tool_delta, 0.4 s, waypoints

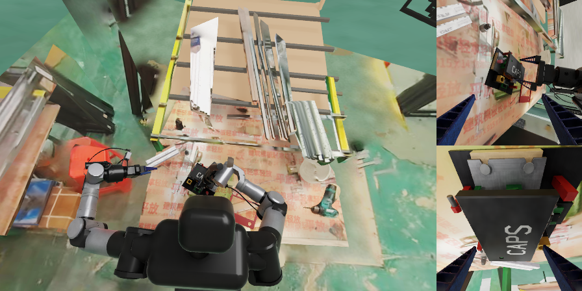R -67 1291 398, -35 91 22, -52 1 -86, 101. L -344 1159 386, 80 52 31, 56 -83 -7, 103. Camera 1379, 1 91 42, 100 -1 0

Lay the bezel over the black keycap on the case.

R488499453500499500501 L500500500500500500501
